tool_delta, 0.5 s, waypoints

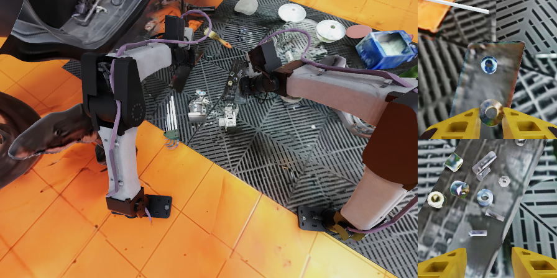R 145 511 389, -11 82 56, 98 0 19, 37. L -107 516 548, 14 73 67, 98 -1 -20, 17. Camera 565, -3 95 31, 100 3 0

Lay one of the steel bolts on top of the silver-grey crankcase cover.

R498493522500501500501 L495495519500501500483
